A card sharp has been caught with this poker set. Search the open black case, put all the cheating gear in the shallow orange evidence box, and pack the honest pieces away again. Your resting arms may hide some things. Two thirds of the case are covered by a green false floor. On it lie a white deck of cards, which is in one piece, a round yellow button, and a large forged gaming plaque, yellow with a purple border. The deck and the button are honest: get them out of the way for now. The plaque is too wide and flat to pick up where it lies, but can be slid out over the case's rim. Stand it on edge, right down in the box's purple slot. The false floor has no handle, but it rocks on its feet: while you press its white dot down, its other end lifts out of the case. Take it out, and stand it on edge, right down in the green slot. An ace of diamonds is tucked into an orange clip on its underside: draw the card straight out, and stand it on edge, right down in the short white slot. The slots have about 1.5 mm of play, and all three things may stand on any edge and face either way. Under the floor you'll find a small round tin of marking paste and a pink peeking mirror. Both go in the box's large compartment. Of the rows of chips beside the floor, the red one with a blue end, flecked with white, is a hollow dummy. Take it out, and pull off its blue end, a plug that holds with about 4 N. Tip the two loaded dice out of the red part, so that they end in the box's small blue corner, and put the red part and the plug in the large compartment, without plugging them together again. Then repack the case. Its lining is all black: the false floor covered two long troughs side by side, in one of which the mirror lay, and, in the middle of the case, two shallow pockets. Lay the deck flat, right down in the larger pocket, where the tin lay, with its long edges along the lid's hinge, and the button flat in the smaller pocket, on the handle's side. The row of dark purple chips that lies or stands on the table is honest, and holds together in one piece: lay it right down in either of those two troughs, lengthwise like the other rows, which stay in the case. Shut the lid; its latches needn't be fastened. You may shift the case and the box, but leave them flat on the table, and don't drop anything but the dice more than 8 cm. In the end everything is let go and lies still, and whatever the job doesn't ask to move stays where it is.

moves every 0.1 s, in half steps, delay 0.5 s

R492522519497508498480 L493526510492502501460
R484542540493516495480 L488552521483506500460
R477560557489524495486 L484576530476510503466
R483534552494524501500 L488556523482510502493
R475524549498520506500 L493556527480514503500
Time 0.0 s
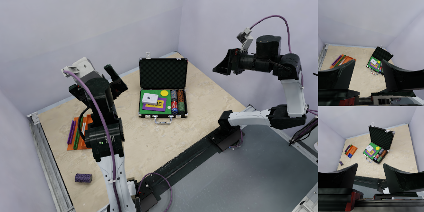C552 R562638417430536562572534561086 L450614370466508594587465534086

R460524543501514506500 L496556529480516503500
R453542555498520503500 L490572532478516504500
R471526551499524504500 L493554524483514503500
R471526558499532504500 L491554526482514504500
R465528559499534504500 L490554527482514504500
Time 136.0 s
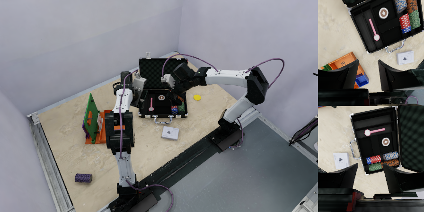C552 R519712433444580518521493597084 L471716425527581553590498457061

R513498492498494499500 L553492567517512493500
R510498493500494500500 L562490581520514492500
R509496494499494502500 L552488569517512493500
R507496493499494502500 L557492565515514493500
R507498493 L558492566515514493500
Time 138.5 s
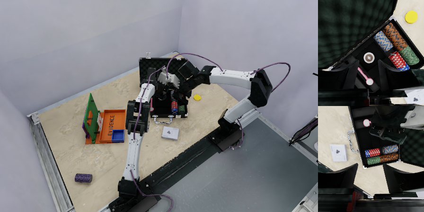C552 R526712433447583516518493598084 L503731458543571556577503436061

L503494502
hold
hold
hold
hold
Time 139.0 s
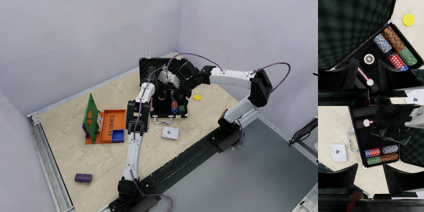C552 R526712433447583516518493598084 L504729460545569557576503435061

hold
L498520499496500502500
L497534498493500503500
L497536498493500503500
L496538495493498503500
L497530498
L497524500497498500500
L497522500
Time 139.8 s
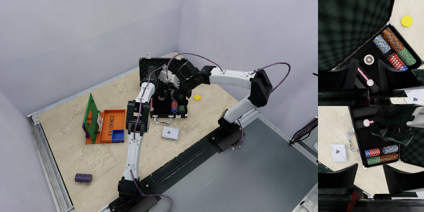C552 R526712433447583516518493598084 L504729460546569556576503435061

L497526500496498502500
L497524500
L498522503
L498518503499498502500
L497514505
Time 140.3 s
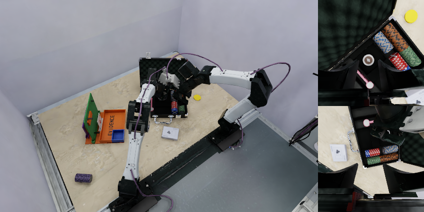C552 R526712433447583516518493598084 L504734459545571554575501434061

L498508506
L498502506
L498500506
L498500506
L498500506
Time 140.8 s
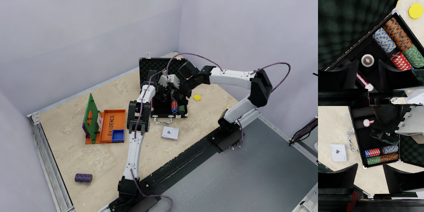C552 R526712433447583516518493598084 L504739459545573552575500434061

L498500506
L498500503
L498500503
L498498503
hold
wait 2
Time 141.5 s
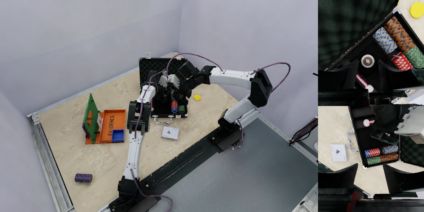C552 R526712433447583516518493598084 L504739459545573552575500434061

hold
hold
L501500498498500499468
L501502498498500499468
L501502498498500499477
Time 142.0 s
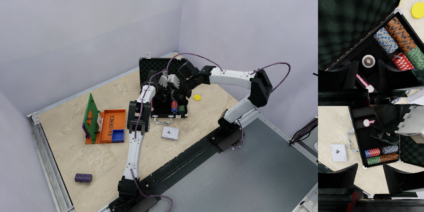C552 R526712433447583516518493598084 L504739460544572553576501435061

L501502498498500499489
L501502498498500499489
L501500498498500499489
hold
hold
L501480498501500498490
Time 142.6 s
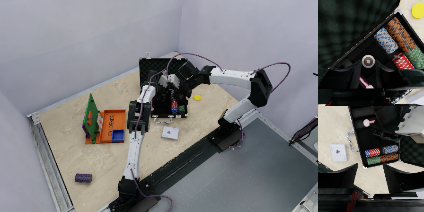C552 R526712433447583516518493598084 L504739460544572553576501435042

L500458497506500499490
L490420493511498498490
L479382488518496496490
L456380471520488497490
L437378465522482496490
L427388468524478497490
L412410472524472497490
L406434470520470500490
L406448460517468500490
L432448478517476500490
L433442477520476500490
L430438477522476501490
